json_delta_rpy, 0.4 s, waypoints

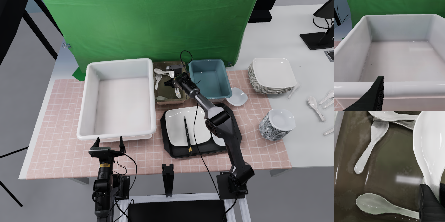R 532 -29 143, 56 11 -82, 14 -99 -4, 13. L 181 303 184, 98 3 -19, 3 -100 -3, 100. Camera -159 36 1055, 48 -1 -87, -4 -100 -1

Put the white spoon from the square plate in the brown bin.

{"right": {"position": {"x": 36.0, "y": 32.4, "z": -48.5}, "rotation": {"roll": 0.6, "pitch": -2.6, "yaw": 6.4}, "grip": 0.00}, "left": {"position": {"x": 0.0, "y": 0.0, "z": 0.1}}}
